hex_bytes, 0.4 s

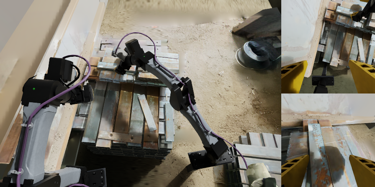R -122 778 669, -66 61 43, 36 -24 90, 93. L -258 595 335, -9 89 45, 98 1 18, 93. Camera 889, 0 86 50, 100 0 0

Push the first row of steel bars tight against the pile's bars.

7F75ED78E88C864767000800800800800800800000
